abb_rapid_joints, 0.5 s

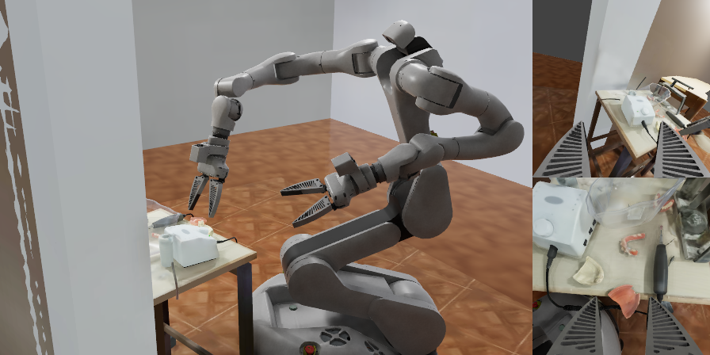R joints 9 -36 -87 -85 92 -63 -12, 601 -46 53, 27 26 -93, 70 -71 0, 81. L joints 140 -18 -9 -167 -16 31 -12, 358 261 179, 93 1 -36, 13 -94 31, 119. Camera 569 1789 829, -9 -93 -34, -100 10 0
T_ROB_R: MoveAbsJ [8.9,-35.9,-87.1,-84.9,91.9,-62.8,-11.5], vmax, fine, tool0;
T_ROB_R: g_MoveTo 81.5;
T_ROB_L: MoveAbsJ [140.1,-18.2,-9.0,-167.0,-16.0,31.5,-11.8], vmax, fine, tool0;
T_ROB_L: g_MoveTo 118.6;

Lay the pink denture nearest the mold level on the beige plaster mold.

T_ROB_R: MoveAbsJ [7.0,-32.5,-88.9,-80.3,88.1,-59.9,-8.7], vmax, fine, tool0;
T_ROB_R: g_MoveTo 83.8;
